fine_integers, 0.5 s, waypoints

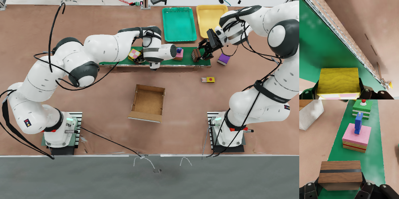R 447 -356 112, -12 70 -71, 99 16 0, 67. L 443 60 100, 36 61 -70, -87 50 0, 67. Camera -224 -12 1124, 33 -2 -95, -1 -100 1
44657,-35551,11221,-15969,-18745,-6570,6691,44325,5979,9987,-12049,20874,4986,6695

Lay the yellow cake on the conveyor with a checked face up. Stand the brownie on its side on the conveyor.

44640,-35511,11240,-15966,-18744,-6570,5212,44156,5941,10092,-12042,20925,4976,5200
